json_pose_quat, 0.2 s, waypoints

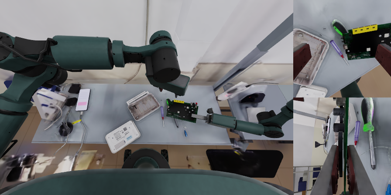R 427 -247 120, 31 88 -35, 13 -40 -91, 6. L 523 -108 201, 5 -27 -96, -50 -84 21, 70. Base. Head 0 66. Camera 305 -1 626, 41 0 -91, 0 -100 0
{"right": {"position": [0.427, -0.247, 0.120], "rotation": [0.546, -0.820, 0.035, -0.168], "gripper": 0.006}, "left": {"position": [0.523, -0.108, 0.201], "rotation": [0.125, 0.958, -0.253, 0.057], "gripper": 0.070}, "base": [0.000, 0.000, 0.000], "head": [0.001, 1.152]}

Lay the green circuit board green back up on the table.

{"right": {"gripper": 0.000}, "left": {"position": [0.527, -0.102, 0.206], "rotation": [0.122, 0.958, -0.255, 0.056]}}
